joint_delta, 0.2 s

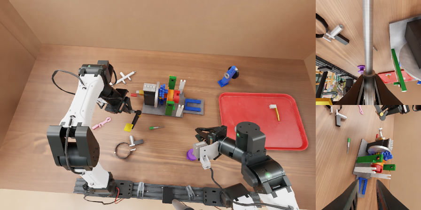R joints 21 46 47 -40 -27 -85, 210 -87 243, 48 67 -57, 65 16 74, 25. L joints 2 105 91 -85 28 -66, 308 188 163, -13 -49 -86, 95 -30 3, 15. Camera 36 57 868, 40 1 -92, 7 -100 2

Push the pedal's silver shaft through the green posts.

R575504553471605450501 L446456476509571425485
